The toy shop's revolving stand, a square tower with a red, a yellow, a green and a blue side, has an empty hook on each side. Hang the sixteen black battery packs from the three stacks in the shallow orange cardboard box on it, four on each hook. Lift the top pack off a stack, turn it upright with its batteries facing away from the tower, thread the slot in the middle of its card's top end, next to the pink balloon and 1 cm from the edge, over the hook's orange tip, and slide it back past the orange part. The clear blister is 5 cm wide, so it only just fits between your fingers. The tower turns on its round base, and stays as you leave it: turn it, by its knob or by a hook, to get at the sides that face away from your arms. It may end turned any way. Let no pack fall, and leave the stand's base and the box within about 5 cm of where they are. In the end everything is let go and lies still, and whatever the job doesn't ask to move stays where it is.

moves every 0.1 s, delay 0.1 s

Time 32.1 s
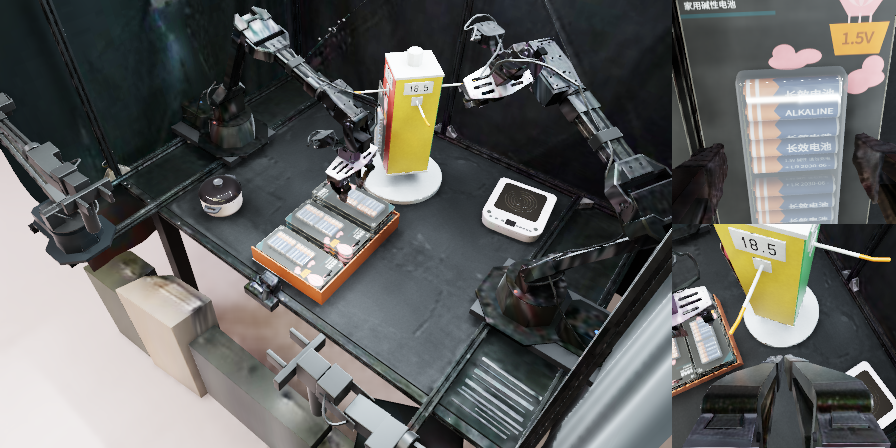C546 R570653484472580553411499455000 L509716484498600501563500577054

L504504499
L504506498
L502508498
L502509499
L501509500
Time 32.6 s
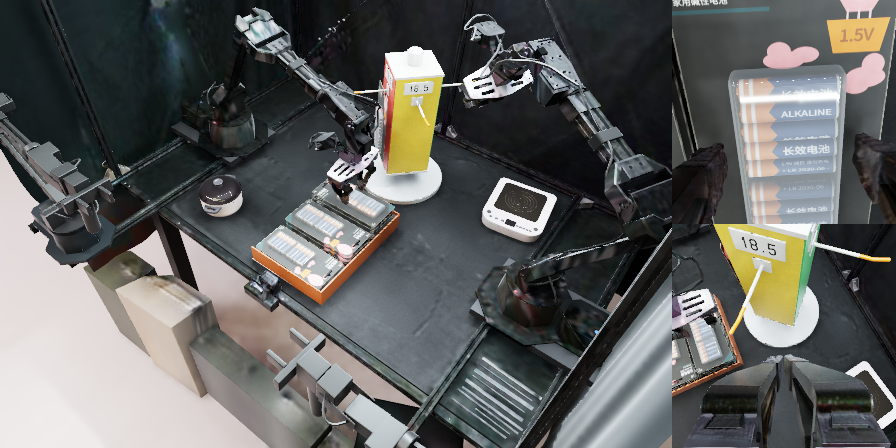C546 R570653484472580553411499455000 L510718484499600501564500577054

L500509500
L500509500
L500507500
L500505500
L500503500
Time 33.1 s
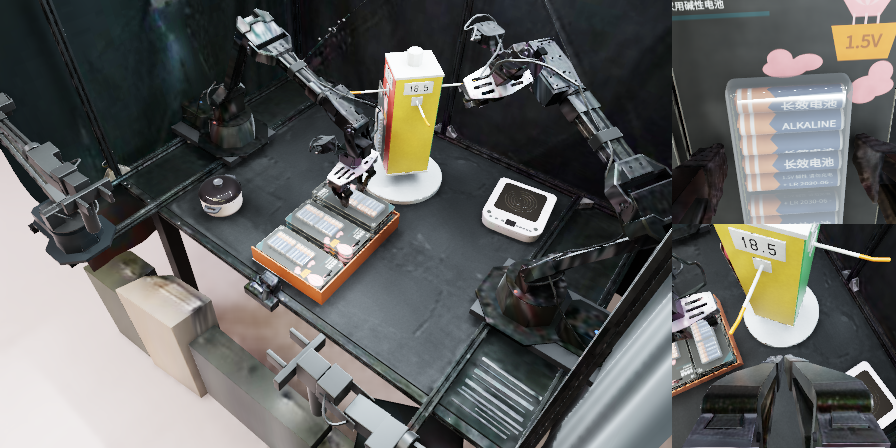C546 R570653484472580553411499455000 L510720484499600501564500577054

L500503500
L500502500
hold
hold
hold
L500501500500499500482
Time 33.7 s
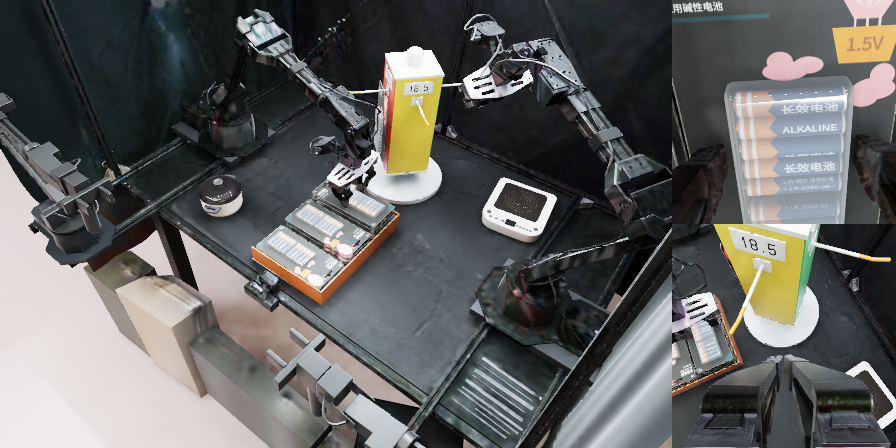C546 R570653484472580553411499455000 L510721484499600501564500577054

L500501500500499500482
L501501500500500500488
L501501500500500500488
L501501500500500500488
L501496500
L500491501
L500483501
L501474500
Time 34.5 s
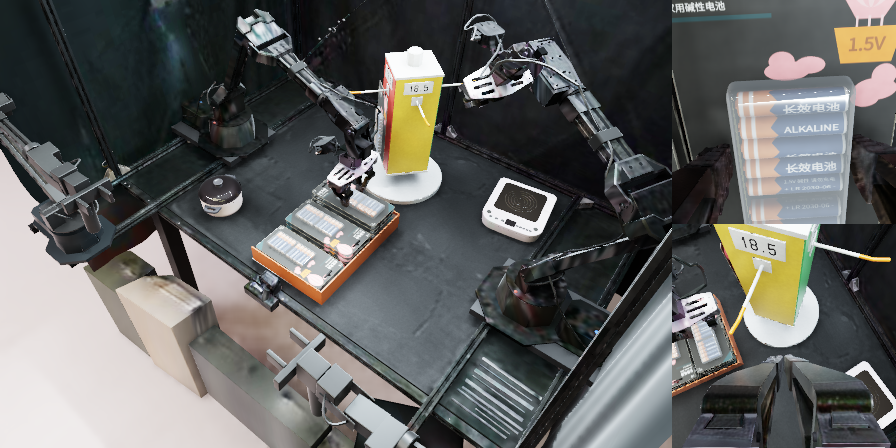C546 R570653484472580553411499455000 L510721485498600502564500577049

L502469498
L504466497498500498490
L504471497498479497490
L503478497498458497490
L503482497498447496490
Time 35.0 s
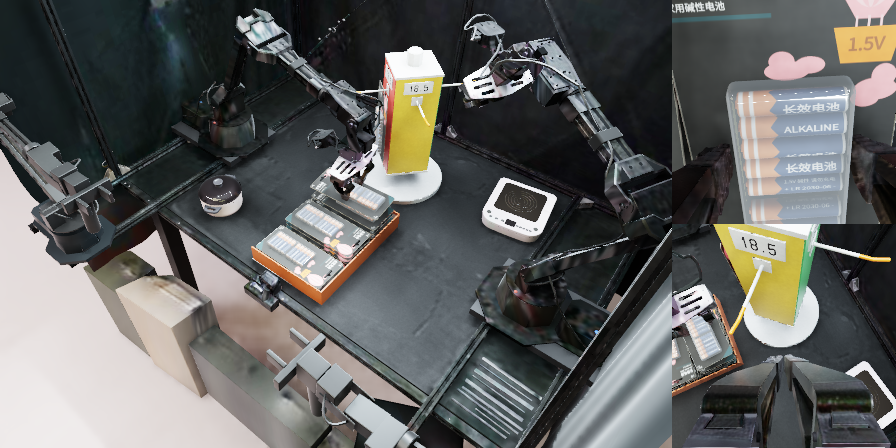C546 R570653484472580553411499455000 L510716485495600504550499586049

L503483496498445496490
L503483496498445496490
L503483496498445496490
L503483496498445496490
L503484496498445497490
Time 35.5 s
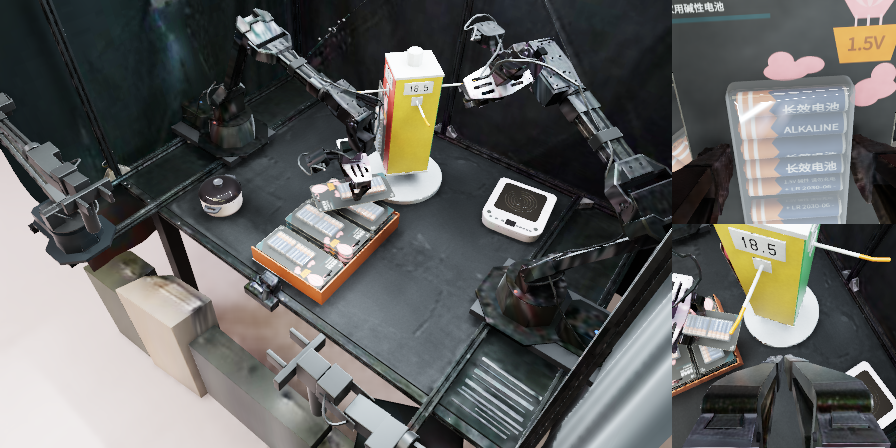C546 R570653484472580553411499455000 L510715485496600504464495593049

L503484495498445496490
L503484495498444496490
L503484495498444496490
L502485495498445497490
L503485495498445497490
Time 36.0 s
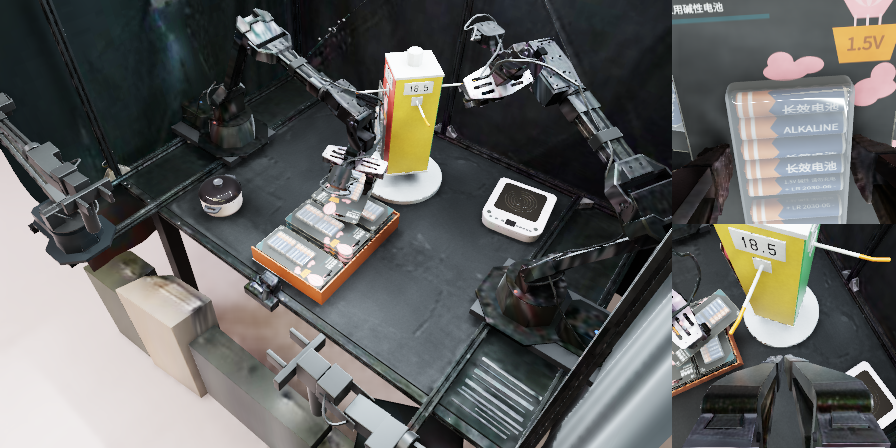C546 R570653484472580553411499455000 L511715485496600504407495538049

L503486495498445497490
L503487495498444496490
L503488495498445496490
L498483500495462492490
L492480503494478487490
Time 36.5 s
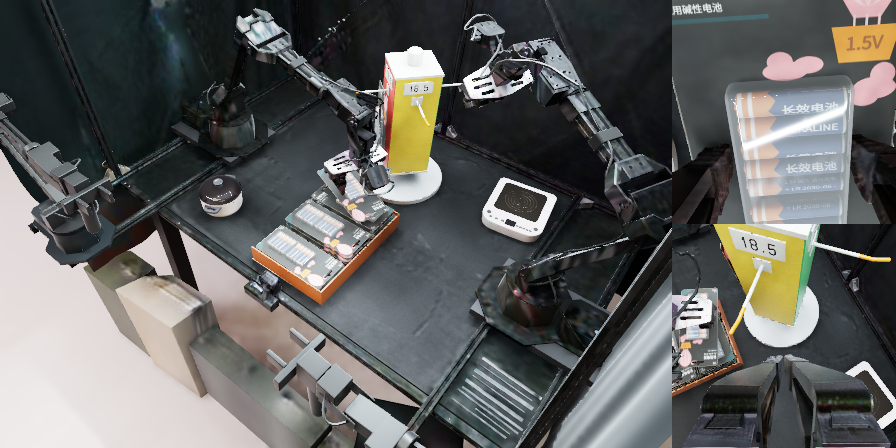C546 R570653484472580553411499455000 L511714486497600503416499446049

L486475506493487482490
L482474506492489480490
L480475507492490479490
L481477508492490479490
L482478510492490479490
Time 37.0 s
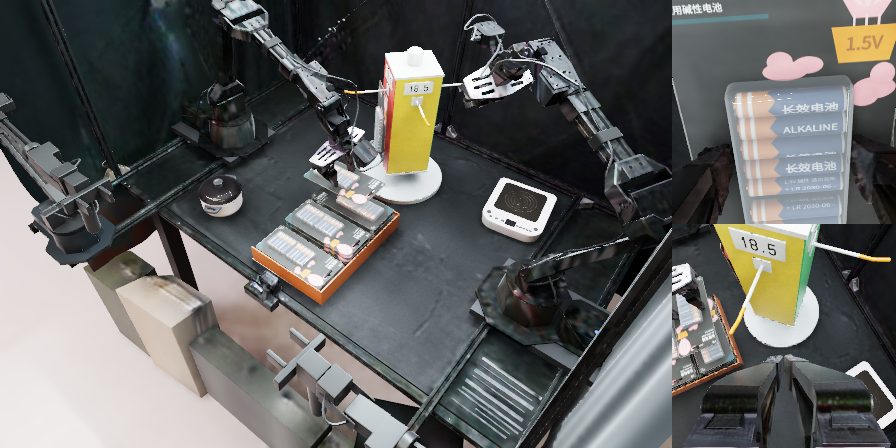C546 R570653484472580553411499455000 L504709490520598498434512426049

L482479510492490480490
L483479511492491480490
L483480511493491480490
L484481511493491479490
L485482512493492479490
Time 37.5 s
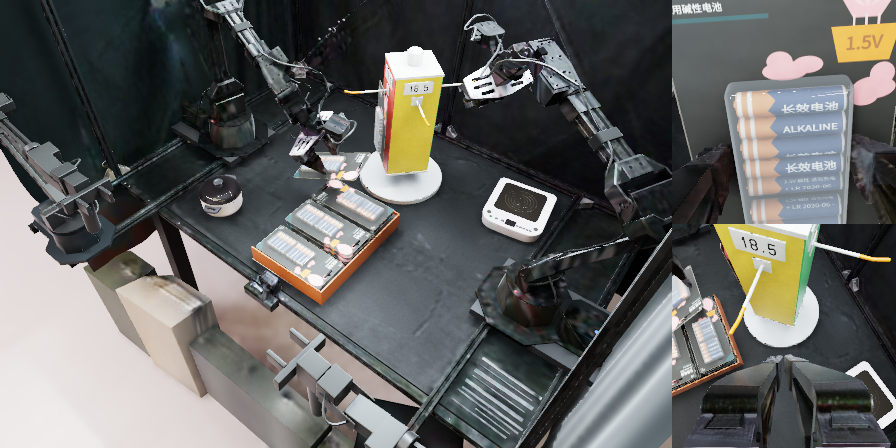C546 R570653484472580553411499455000 L497702497548588496455520413049

L486482512493493480490
L488483513493493480490
L491484514493492480490
L492485514493492479490
L494486514494493479490
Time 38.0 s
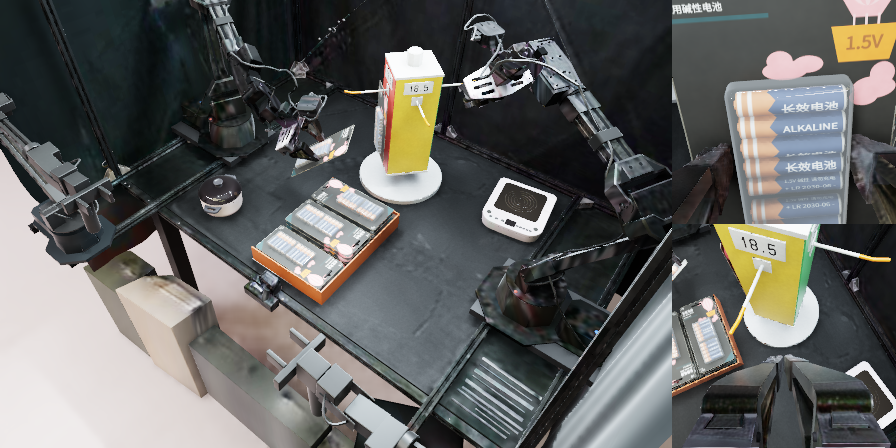C546 R570653484472580553411499455000 L491697503569572496474520406049

L496487514495494479490
L499488514495493478490
L501489515495493478490
L504489514496494478490
L506490513497494478490
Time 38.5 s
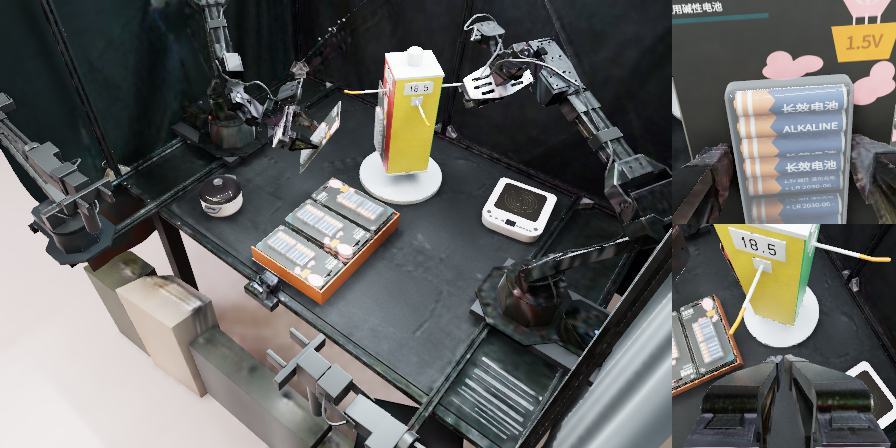C546 R570653484472580553411499455000 L489693511589545502495513401049

L509491513497493478490
L511491512498493478490
L513491511498494477490
L513492509499494479490
L511494507500496485490
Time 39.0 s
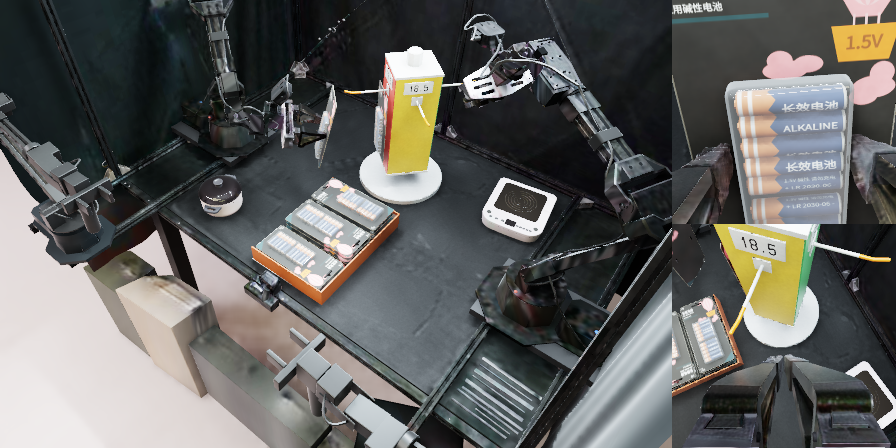C546 R570653484472580553411499455000 L494690517598517511510505401049

L510496504501498490490
L509497502501499494490
L509498503501499495490
L509498502500499496490
L509497501500500496490
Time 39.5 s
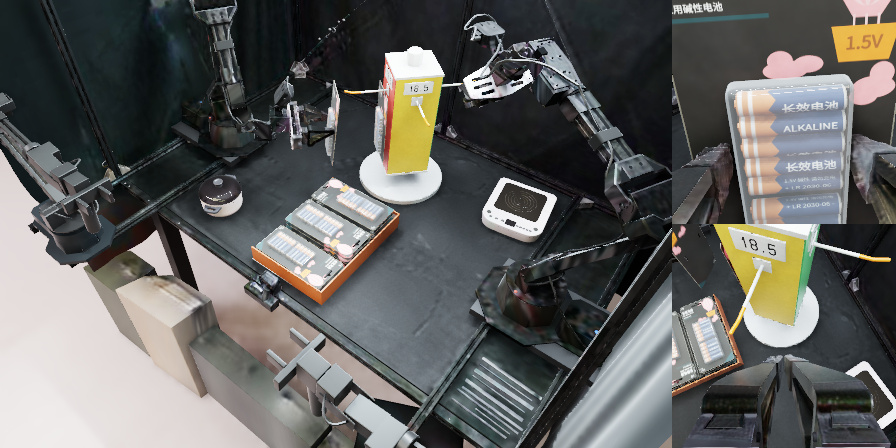C546 R570653484472580553411499455000 L498689519599506514514503401049

L509497500500500496490
L508497500500500496490
L505497499500500497490
L502497498
L501497497
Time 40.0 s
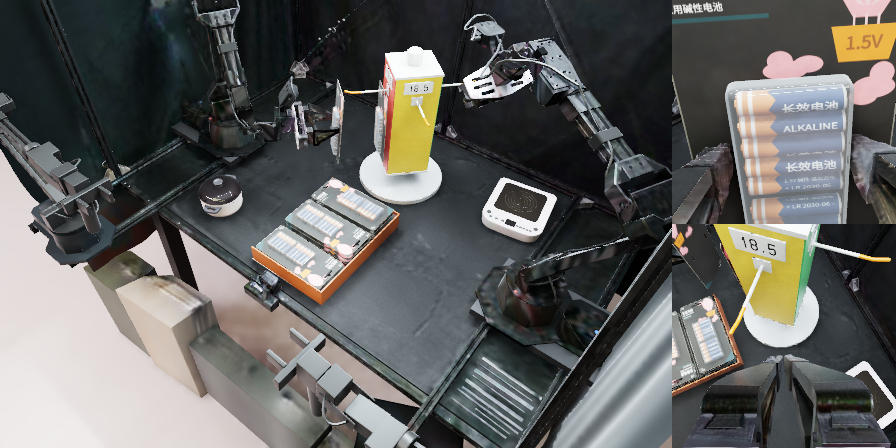C546 R570653484472580553411499455000 L500689521599503515515503401049

L501497496
L500497497
L500497497
L500497497
L500498498
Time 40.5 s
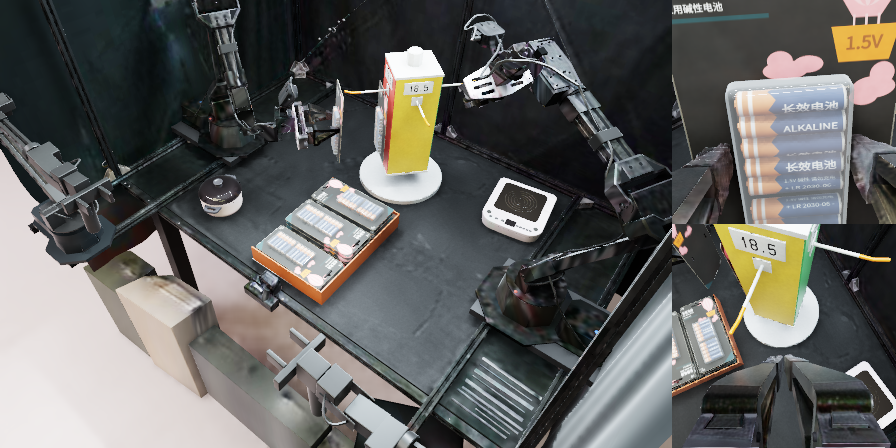C546 R570653484472580553411499455000 L501689520599502515515503401049

hold
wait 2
L503501500501500499490
L506501500
L509501501
L512502503
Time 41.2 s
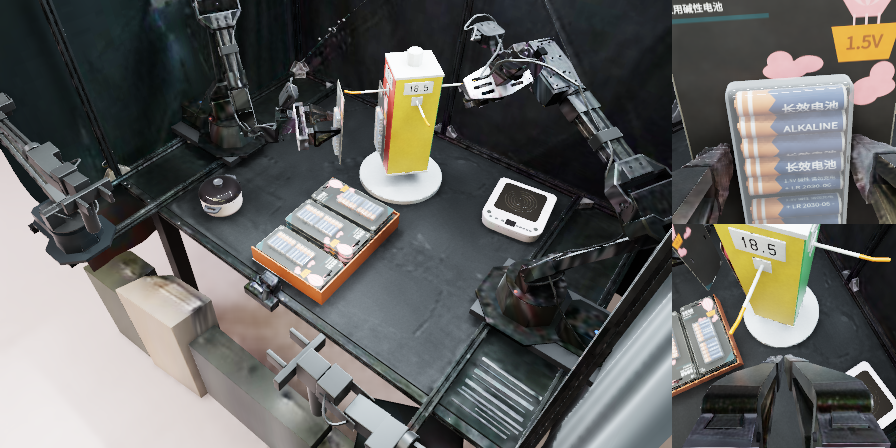C546 R570653484472580553411499455000 L501688519599501514514503401049

L513503503
L514504503
L516504504
L518504504
L524502505
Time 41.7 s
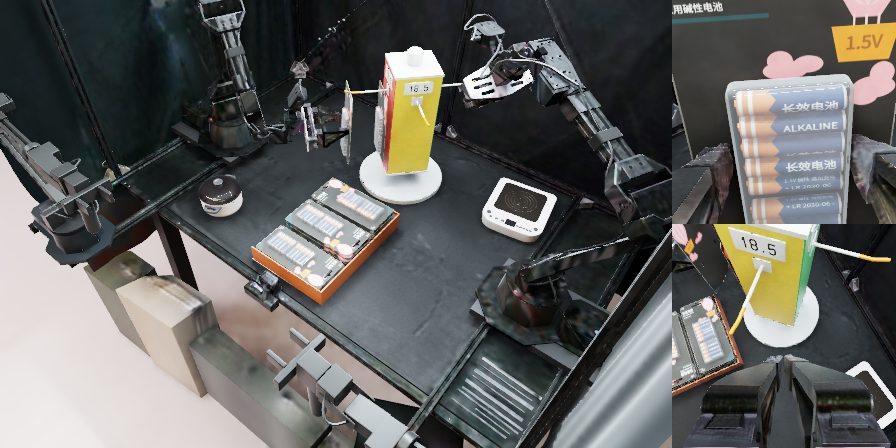C546 R570653484472580553411499455000 L507690520599500515515503401049

L527502505
L522501505
L519501505
L517500503
L516500503
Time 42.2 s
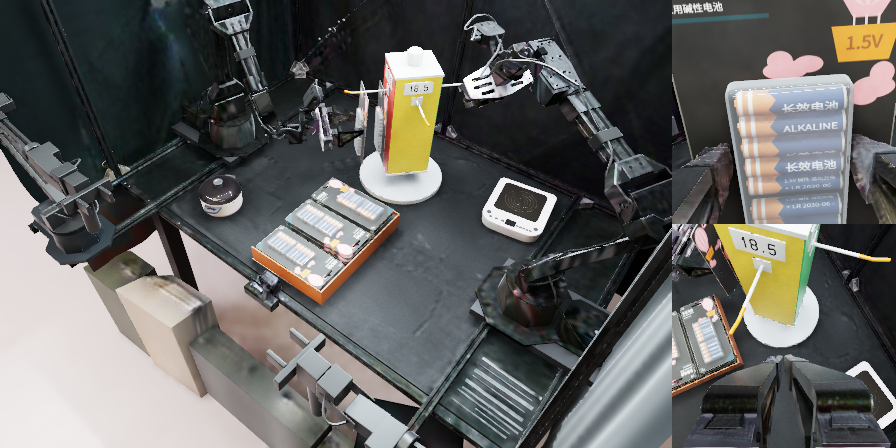C546 R570653484472580553411499455000 L515691522599500515515503401049

L514500503
L511500503
L510500504
L510499503
L510499503
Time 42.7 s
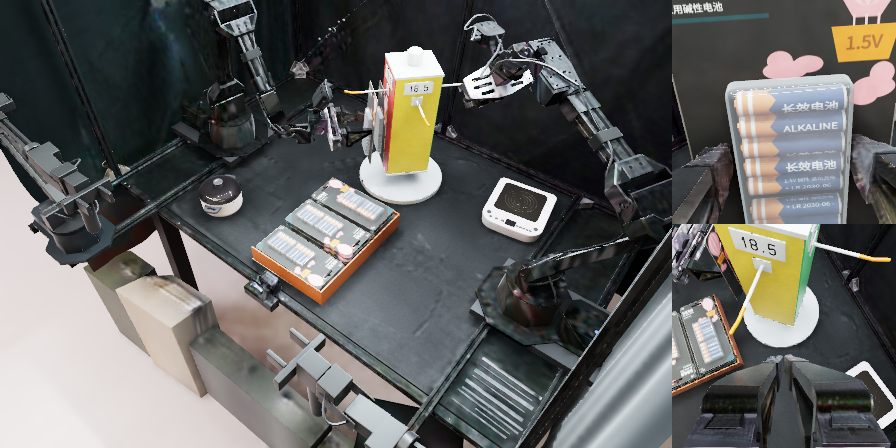C546 R570653484472580553411499455000 L521691522599501515515503401049

L509499503
L506499503
L503499503
L501500502
L501500502
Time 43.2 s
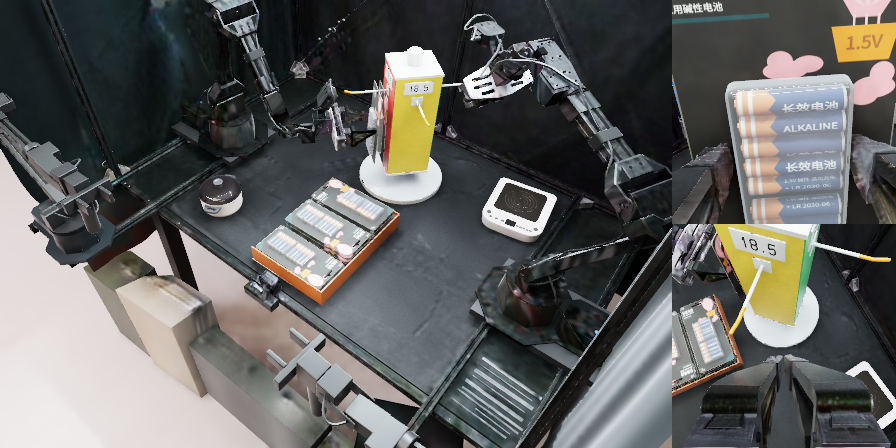C546 R570653484472580553411499455000 L524691523599501515515503401049

L501499502
L501499502
L501499502
L501499502
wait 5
L500499501500500499514
L499499500500500499506
L499500499500500499505
hold
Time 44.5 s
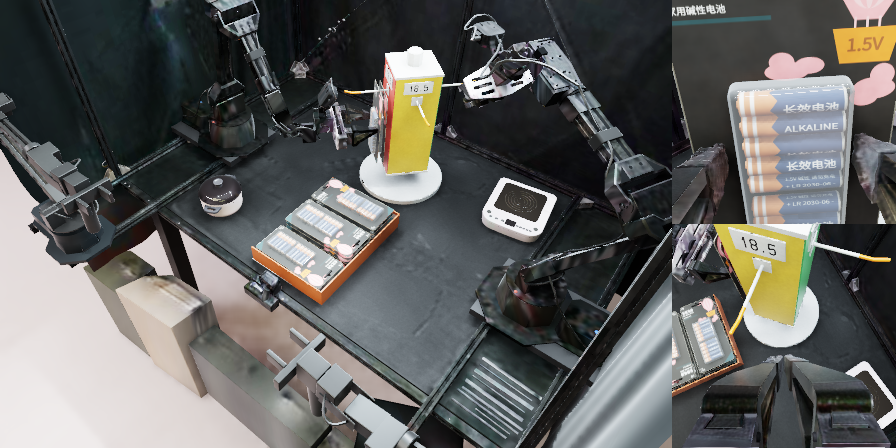C546 R570653484472580553411499455000 L524691523599500515515502401054

hold
hold
L491502497
L483502496
L476503494502502504500
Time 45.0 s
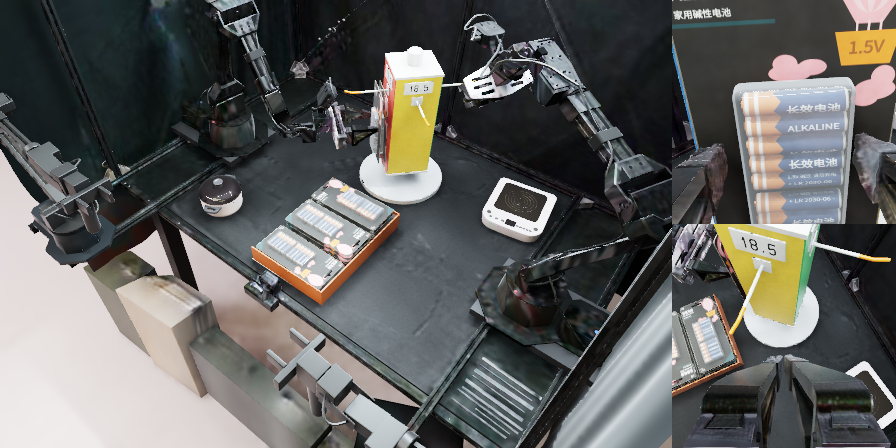C546 R570653484472580553411499455000 L524690523599500516516502401054

L475503494504502507500
L480505493506504513500
L485508491508505517500
L489509489508506520500
L491510487508507520500
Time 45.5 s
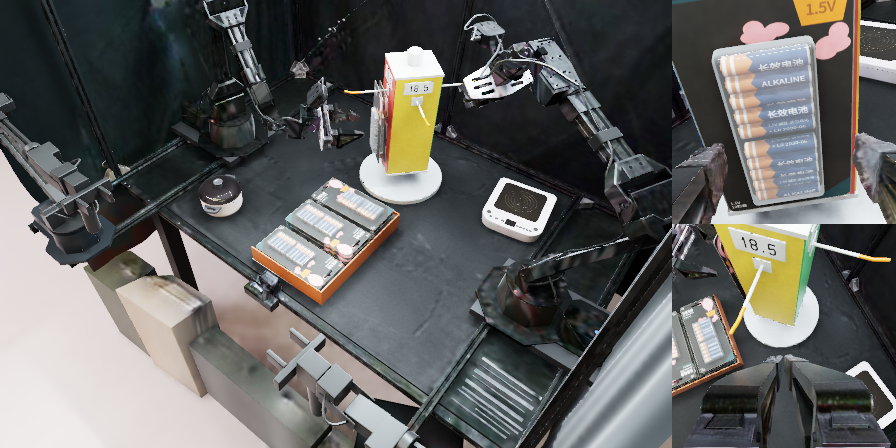C546 R570653484472580553411499455000 L515691520598514512510512401054

L493508483506508520500
L493508482506508520500
L494507480506508520500
L495508479506508519500
L496508479505508519500
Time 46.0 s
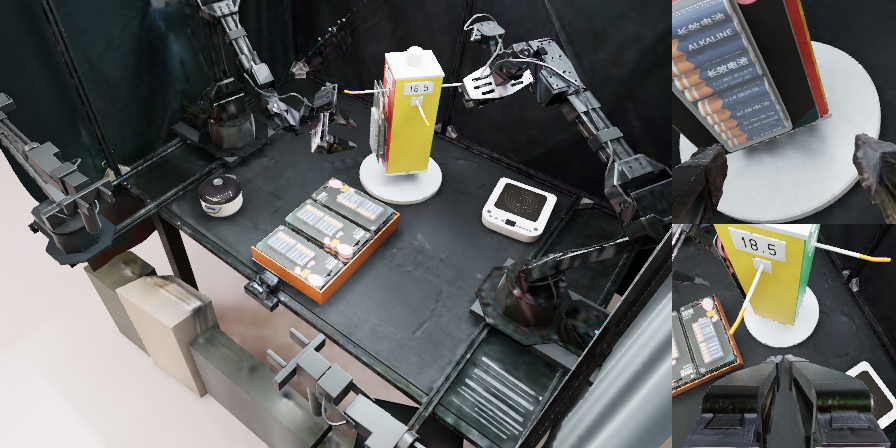C546 R570653484472580553411499455000 L512696514590542505493526404054

L497508479504508519500
L498508479504508519500
L499509479504508519500
L499511478504508519500
L500511478504508519500
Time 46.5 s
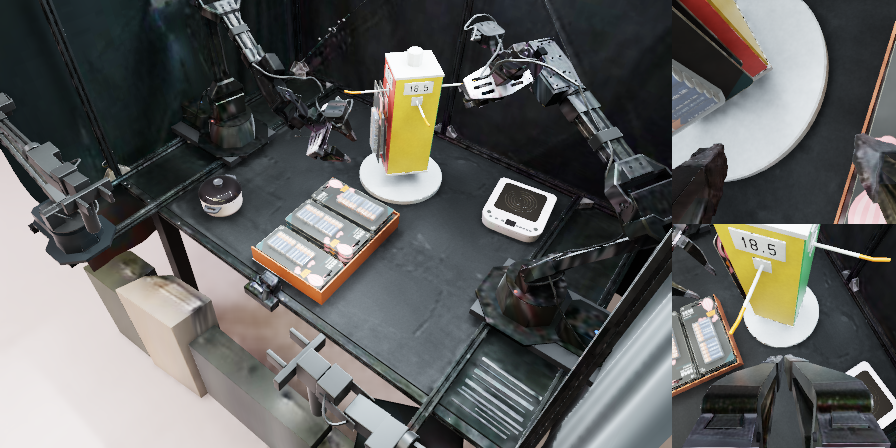C546 R570653484472580553411499455000 L510700505575567500472532409054

L500512479504509519500
L501512480504508520500
L501510480503508519500
L501511480503508519500
L501511479503509519500
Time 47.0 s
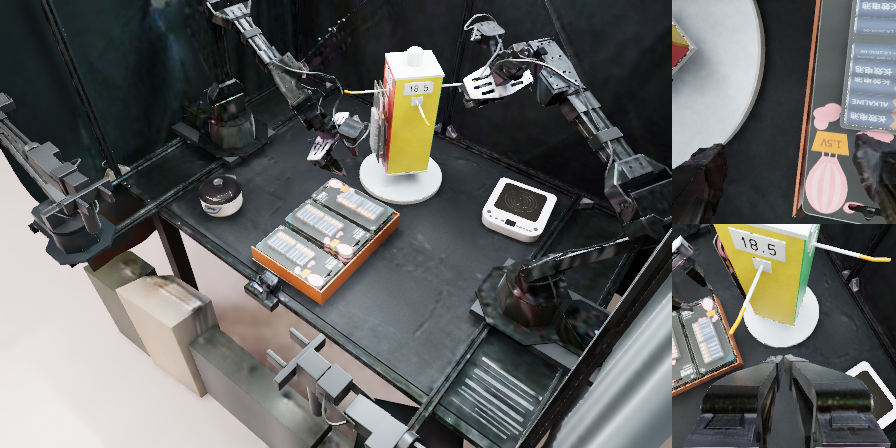C546 R570653484472580553411499455000 L509705497551586498450528418054

L502510479503509519500
L502509480502509518500
L503508481502509518500
L503508481502510518500
L503508481502510519500
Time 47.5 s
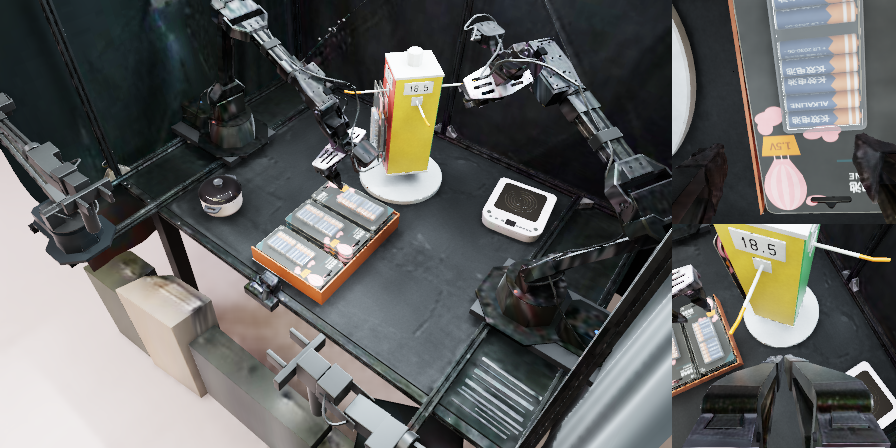C546 R570653484472580553411499455000 L509711490523597499432516429054

L503508481502510519500
L503507483502509517500
L504503488500506511500
L504499493499523505500
L504496496498542501500
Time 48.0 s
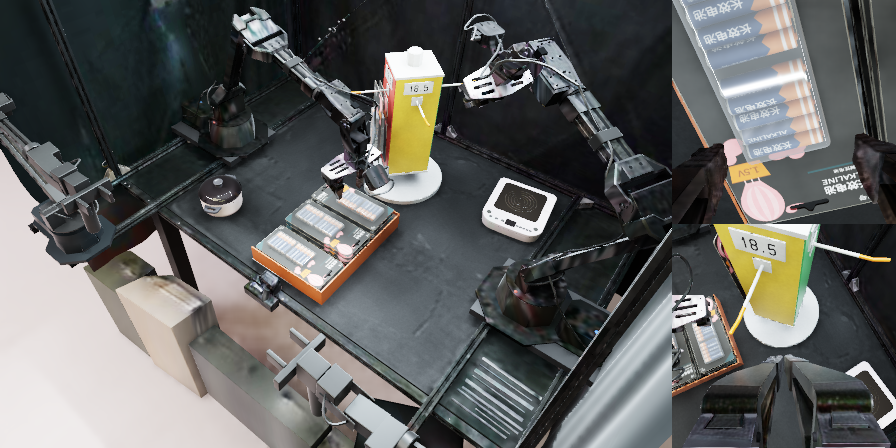C546 R570653484472580553411499455000 L509715484499600503418501442054

L504495496498553500500
L503496496498555499500
L503496496498555499500
L503497497497555499500
L502497497498555500500
